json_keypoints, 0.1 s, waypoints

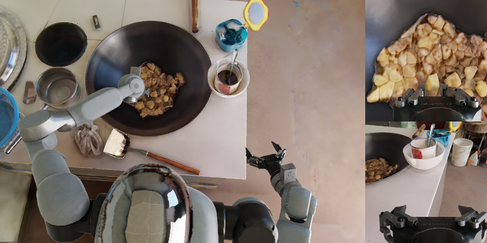R 292 -331 111, 76 24 -60, 29 -96 -1, 102. L 558 160 -89, 33 -2 -94, -4 -100 1, 28. Camera 4 -45 1211, 31 1 -95, 6 -100 1
{"right": {"points": [200.5, -359.3, 183.6, 274.6, -272.7, 112.0, 309.4, -389.4, 110.5]}, "left": {"points": [517.7, 162.5, 24.1, 556.6, 136.0, -88.9, 558.7, 184.2, -89.2]}}

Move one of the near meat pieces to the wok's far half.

{"left": {"points": [564.0, 194.2, 33.5, 605.0, 172.4, -79.1, 606.5, 213.9, -78.9]}}
